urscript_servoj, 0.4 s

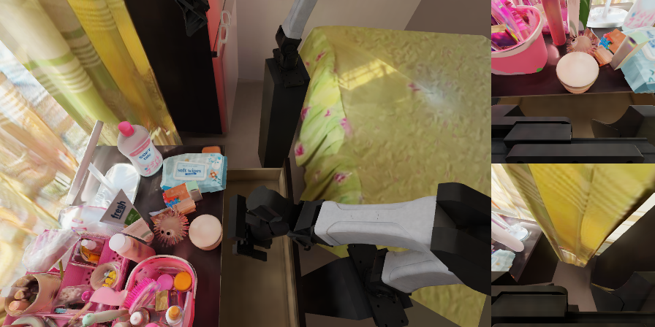R joints 0 73 72 -42 0 0, 335 -382 228, 73 1 -69, 1 -100 0, 74. L joints -37 89 36 3 -18 -16, 289 220 12, 67 -12 -73, -23 -97 -6, 74. Camera 323 366 714, -10 -46 -88, -98 21 0
servoj([0.0046, 1.2701, 1.2545, -0.7402, -0.0074, -0.0052]) # right
rq_move(0) # right
servoj([-0.6430, 1.5537, 0.6256, 0.0490, -0.3122, -0.2711]) # left
rq_move(2) # left

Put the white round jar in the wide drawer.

servoj([-0.6358, 1.5566, 0.6699, 0.1380, -0.3087, -0.2649]) # left
rq_move(0) # left
